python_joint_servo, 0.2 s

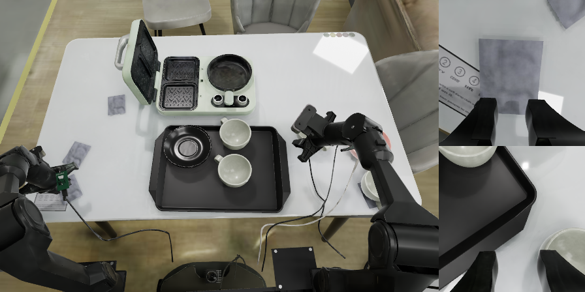R joints -5 91 -66 29 49 -76, 375 -244 154, 39 32 -86, 80 -58 15, 29. L joints 34 101 -61 -4 50 5, 270 470 60, 5 4 -100, 53 -85 0, 20. Camera 7 -13 856, 44 1 -90, -1 -100 -1
right.servo_j([-0.094, 1.594, -1.149, 0.511, 0.847, -1.324])
right.gripper.move(0.029)
left.servo_j([0.595, 1.771, -1.065, -0.064, 0.880, 0.086])
left.gripper.move(0.020)

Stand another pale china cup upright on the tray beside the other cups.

right.servo_j([-0.204, 1.709, -1.220, 0.546, 0.835, -1.356])
right.gripper.move(0.030)
